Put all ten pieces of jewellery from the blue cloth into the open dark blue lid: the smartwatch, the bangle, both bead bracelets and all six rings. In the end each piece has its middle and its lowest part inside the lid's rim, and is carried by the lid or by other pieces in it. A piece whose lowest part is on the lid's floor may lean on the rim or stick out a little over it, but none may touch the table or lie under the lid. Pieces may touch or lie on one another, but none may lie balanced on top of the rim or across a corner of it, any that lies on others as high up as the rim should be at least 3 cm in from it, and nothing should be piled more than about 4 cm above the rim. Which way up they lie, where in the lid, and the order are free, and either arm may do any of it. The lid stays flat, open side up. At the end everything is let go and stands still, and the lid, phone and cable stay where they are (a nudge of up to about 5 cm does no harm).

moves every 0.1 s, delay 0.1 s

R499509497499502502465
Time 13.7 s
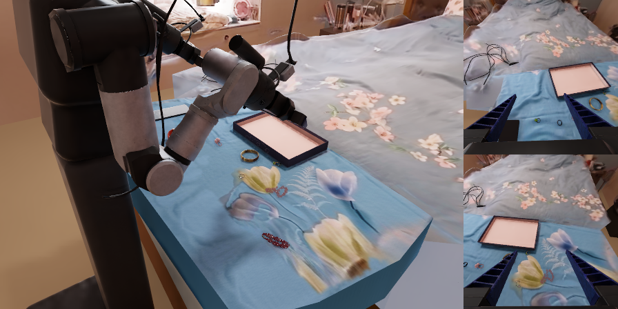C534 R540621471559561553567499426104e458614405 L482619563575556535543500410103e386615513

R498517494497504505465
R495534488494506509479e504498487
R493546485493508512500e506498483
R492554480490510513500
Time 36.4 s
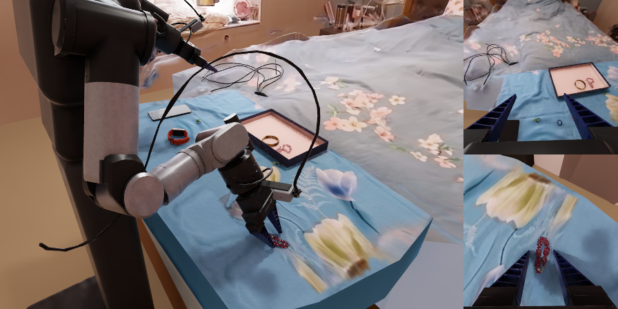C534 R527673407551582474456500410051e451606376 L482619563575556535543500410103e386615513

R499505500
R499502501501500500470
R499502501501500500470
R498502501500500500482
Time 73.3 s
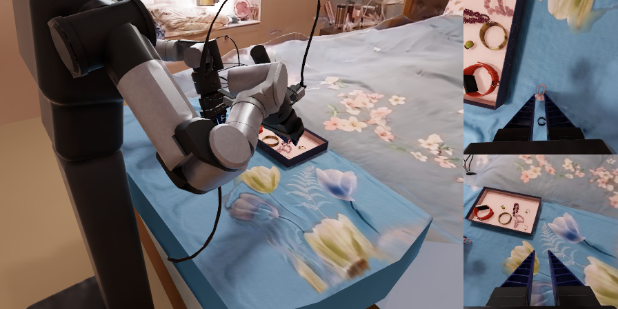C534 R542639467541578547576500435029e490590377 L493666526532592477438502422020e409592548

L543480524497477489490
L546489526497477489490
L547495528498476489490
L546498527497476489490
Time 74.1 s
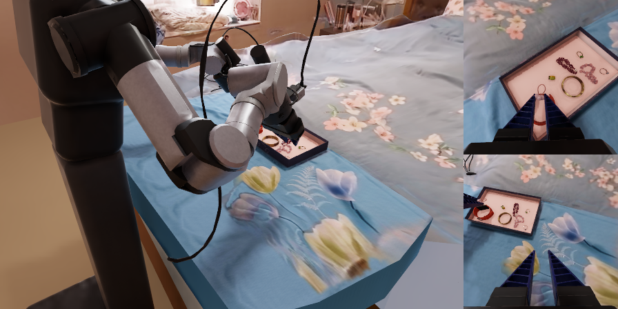C534 R542639467541578547576500435029e490590377 L530662546566575506505504400020e421595536

L517522513498485494490
L508520508499491497490
L505514504499496499490
L503506505500498500514
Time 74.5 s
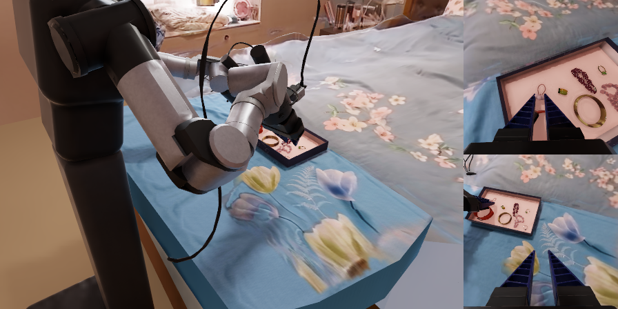C534 R542639467541578547576500435029e490590377 L536671550569571516523501403020e429594527

L502500502500499500513
L502497501500500499508
L502497501
L501498501
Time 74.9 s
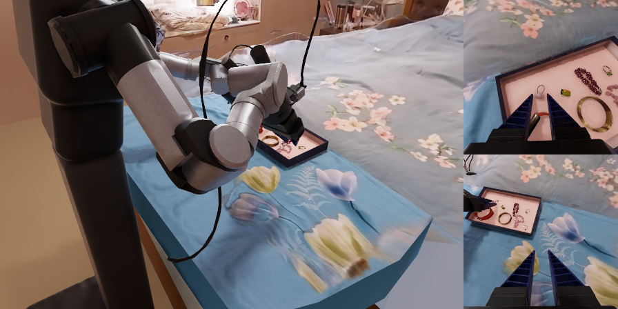C534 R542639467541578547576500435029e490590377 L536672551569571517523501403032e431593526

L501498502
L500498502
L500499502
hold
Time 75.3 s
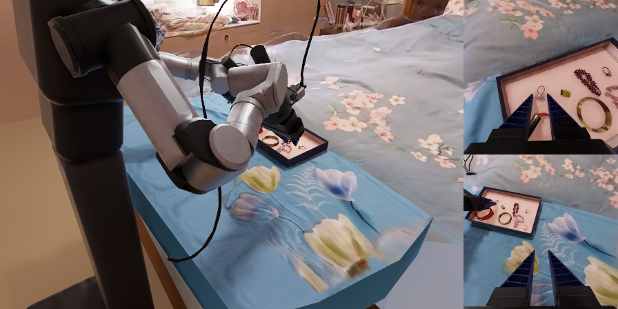C534 R542639467541578547576500435029e490590377 L537672551569570517524501403032e430593527

hold
hold
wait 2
L496491500
L490483501500500501500
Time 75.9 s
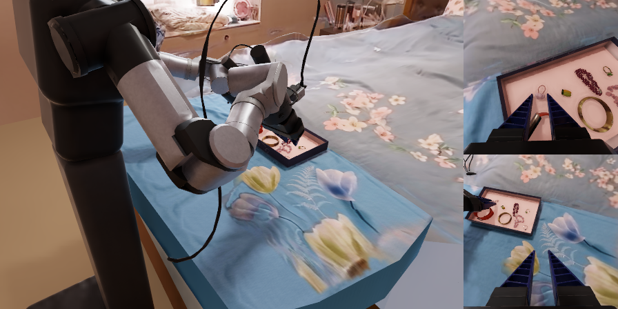C534 R542639467541578547576500435029e490590377 L536671551569571517524500403032e429594528

L473476504498498505500
L461470505497497507500
L451477507497497508519
L444488506497496509519e462505522
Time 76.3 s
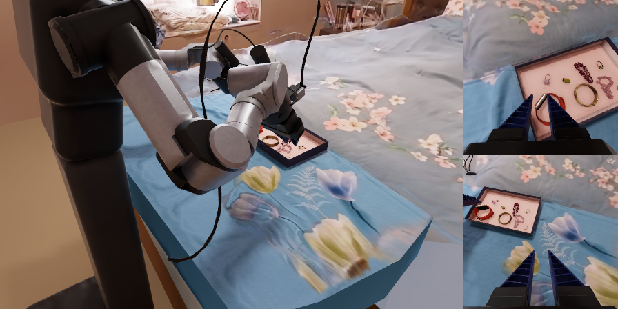C534 R542639467541578547576500435029e490590377 L523661553562577517527500404036e417598535

L440496507497496509510
L441500506497497509500
L440502507497496510500
L439503508497496510500
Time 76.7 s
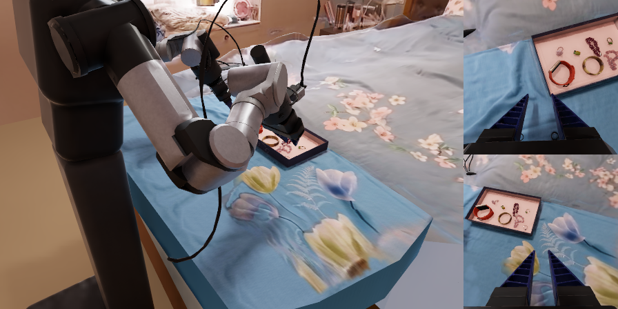C534 R542639467541578547576500435029e490590377 L498659557549585517533499406050e401599543

L444507507497496509500
L448511508497496509500
L459514505497497507500
L467515505498498506500
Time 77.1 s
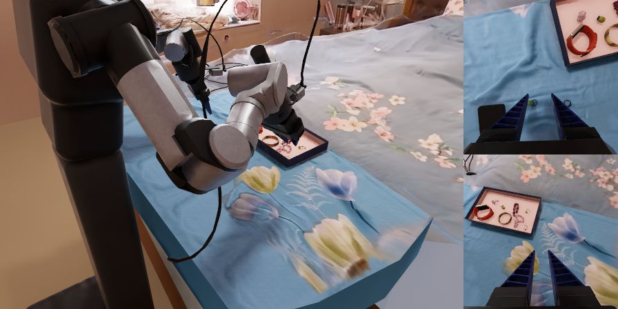C534 R542639467541578547576500435029e490590377 L476663560537592515538500407050e389599546

L476512503499498504500
L483509503499498503500e492503496
L492505501
L497502500
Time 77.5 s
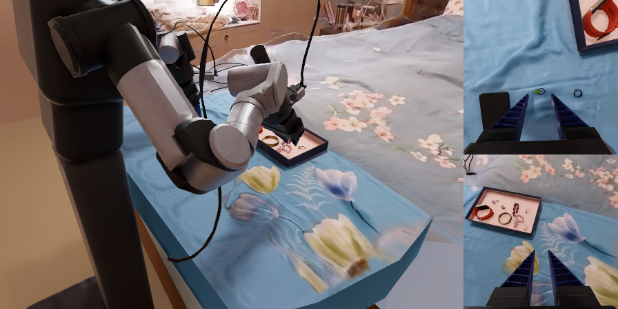C534 R542639467541578547576500435029e490590377 L468667561532594514540500408050e384599546

L498501500
L498501500
L499501500
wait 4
L499507500
L499512500
L498512499
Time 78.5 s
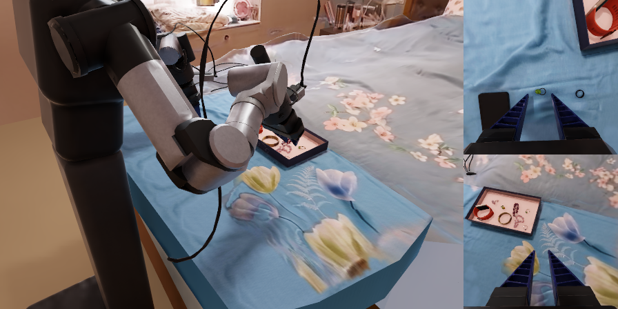C534 R542639467541578547576500435029e490590377 L467668561532594514540500409050e384600545

L499509499
L500508499
L500508499
L499507499
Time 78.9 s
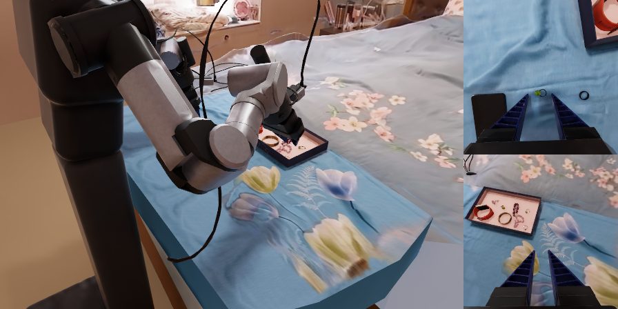C534 R542639467541578547576500435029e490590377 L467672561532594514540500409050e383601544

L499507499
L499507499
L499504499500501500467
L500502499500501500467
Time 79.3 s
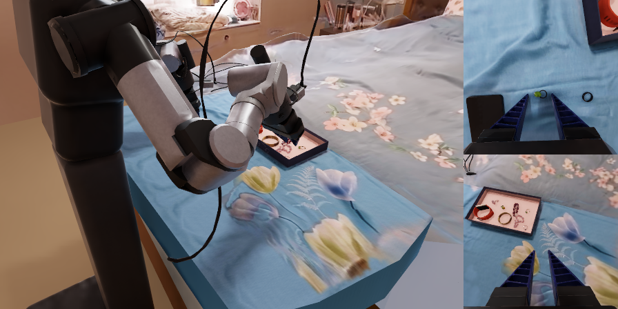C534 R542639467541578547576500435029e490590377 L467674561532594514540500408044e383601543

L500501499500500500480
L500501499500500500493
L500501499500500500493
L500501499500500500493
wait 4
L504491497
L509482495500501499490
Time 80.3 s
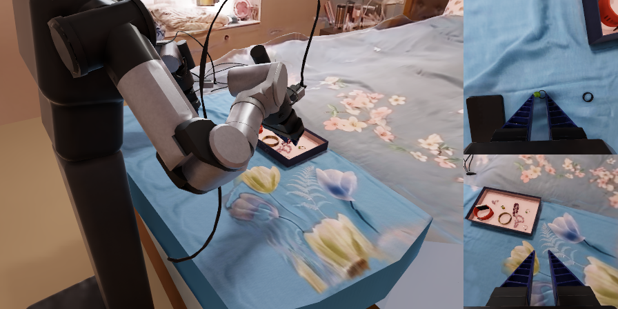C534 R542639467541578547576500435029e490590377 L466674561531594514540501409025e384601544

L527468491501504494490
L538461488503506491490
L551470483503507489490
L558483479503507489490
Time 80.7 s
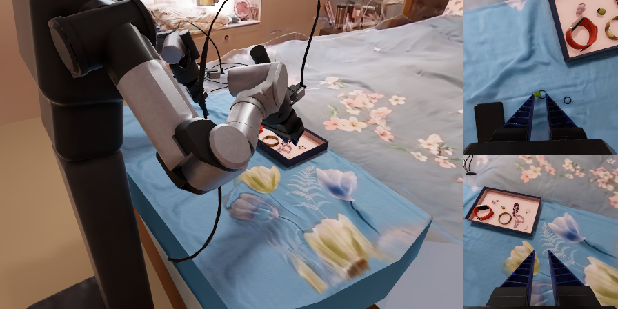C534 R542639467541578547576500435029e490590377 L479662557540590514534499406025e389601544

L559493477502507489490
L559497477502507489490
L558500478503507490490
L559499478503507490490
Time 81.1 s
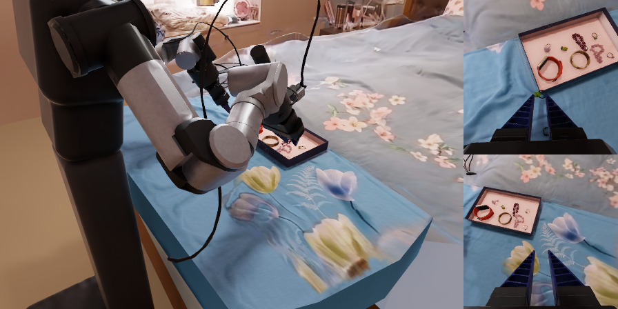C534 R542639467541578547576500435029e490590377 L504659547556582512524498403025e402602539

L558499479503507490490
L558500479503507490490
L554506480502506491490
L550510482502506492490
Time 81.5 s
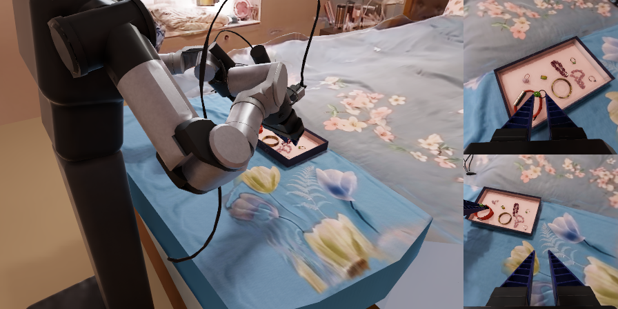C534 R542639467541578547576500435029e490590377 L529659537569572508513499401025e416601532

L535518489502504494490
L524524493502503495490
L511524497501502498490
L505517499
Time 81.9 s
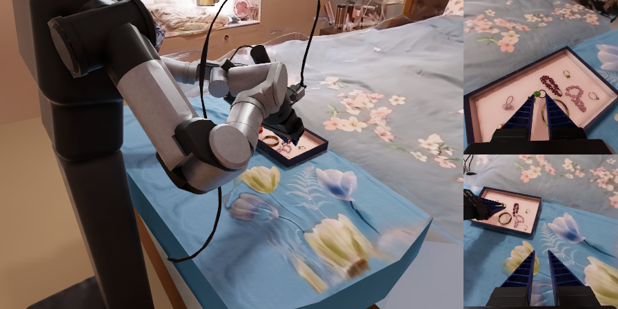C534 R542639467541578547576500435029e490590377 L543667531576564505507500400025e428596524

L503507502501500500514
L501501501500500500513
L501499501500500499509
hold
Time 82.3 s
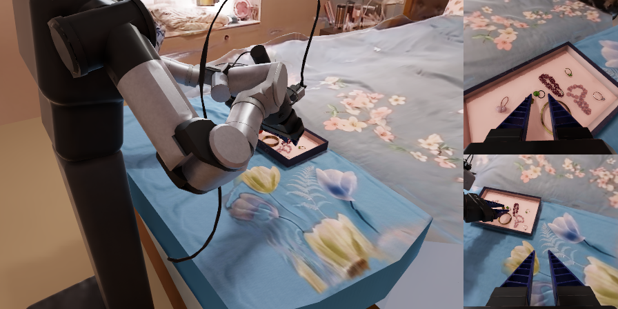C534 R542639467541578547576500435029e490590377 L544670531576564505506500400036e432595522

Le500498505
Le500497505
L501498501
hold
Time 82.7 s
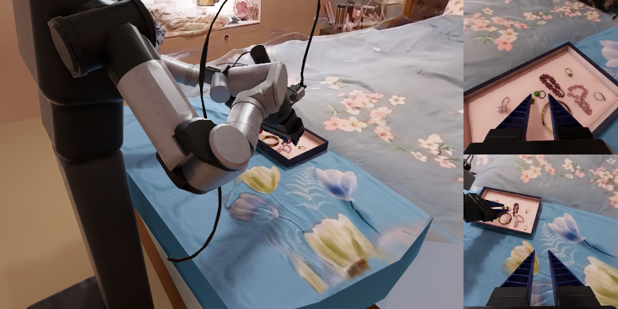C534 R542639467541578547576500435029e490590377 L544670532577564505506501400037e432594523

hold
hold
hold
hold
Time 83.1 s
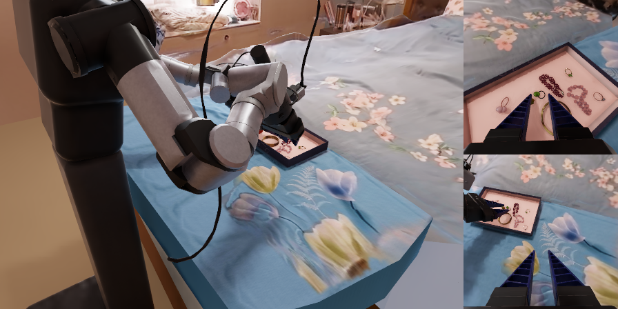C534 R542639467541578547576500435029e490590377 L544670531577564505506501400037e432594523

hold
hold
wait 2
L493491501500499501500
L485481501500499502500
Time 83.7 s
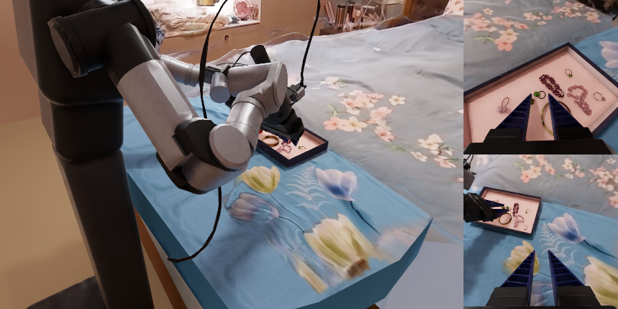C534 R542639467541578547576500435029e490590377 L543669532576564506507501400037e430595524

L465476502498498507505
L449473502497497511505
L441481503498496512500
L437492501498496513500e465504522
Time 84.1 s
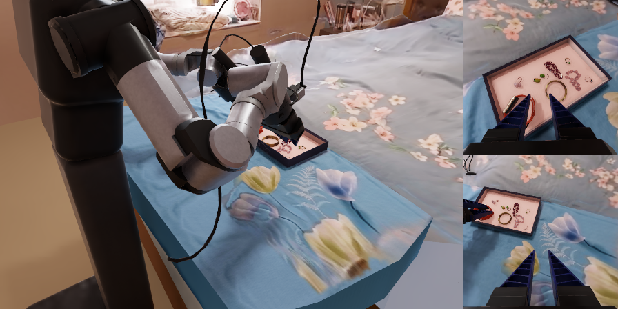C534 R542639467541578547576500435029e490590377 L523660534565575508512500401042e415599535

L433499502497496514500e465502519
L433500503498496513500
L437504503498496513500
L440509503498496513500
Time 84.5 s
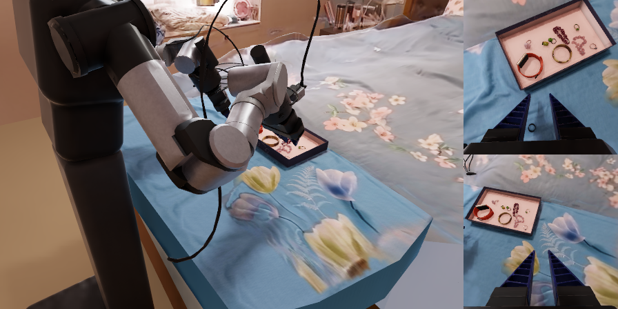C534 R542639467541578547576500435029e490590377 L498660535550586509518500402042e402600541

L451513504498496510500
L460515503498497509500
L472513502499498507500
L482509502500498504500
